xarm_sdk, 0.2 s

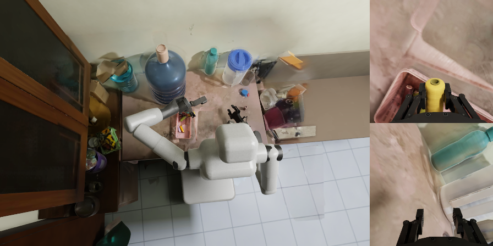R 378 -162 102, 92 35 -20, 34 -41 85, 42. L 360 117 107, 12 -27 -95, -91 -41 0, 23. Camera -104 215 1419, 29 -3 -96, -8 -100 0
right.set_servo_cartesian([378.3, -161.6, 101.7, 103.0, -29.7, 104.4])
right.set_gripper_position(488)
left.set_servo_cartesian([359.5, 117.1, 106.7, -179.8, -17.3, -65.8])
left.set_gripper_position(271)

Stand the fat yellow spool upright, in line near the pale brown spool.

right.set_servo_cartesian([374.9, -146.0, 99.7, 100.6, -24.2, 106.9])
right.set_gripper_position(495)
left.set_servo_cartesian([362.3, 114.0, 106.7, -180.8, -19.0, -62.8])
left.set_gripper_position(151)
